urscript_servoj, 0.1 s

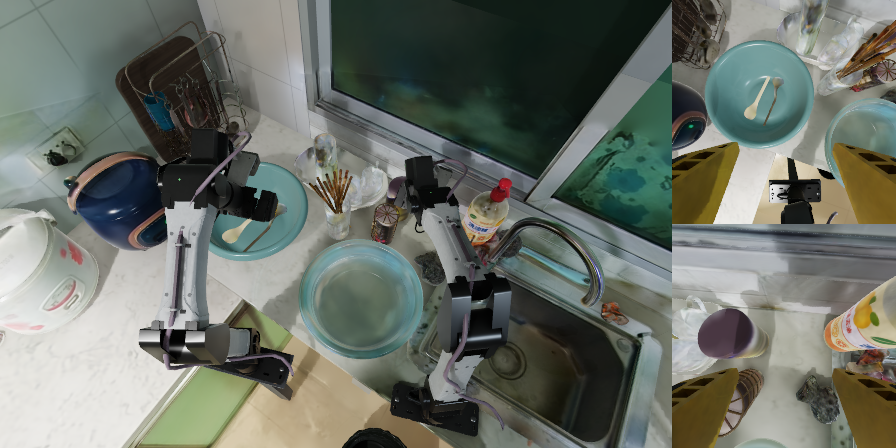R joints 20 106 90 -44 20 28, 453 -126 170, 57 -15 -81, -25 -97 1, 94. L joints 13 77 98 -84 8 12, 272 270 308, 46 -2 -89, -2 -100 2, 94. Camera -118 -31 981, 49 13 -86, 24 -97 -1
servoj([0.3467, 1.8427, 1.5763, -0.7646, 0.3543, 0.4925]) # right
rq_move(0) # right
servoj([0.2239, 1.3435, 1.7081, -1.4746, 0.1315, 0.2049]) # left
rq_move(0) # left

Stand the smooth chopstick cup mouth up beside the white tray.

servoj([0.4178, 1.9585, 1.7722, -0.8428, 0.3340, 0.4856]) # right
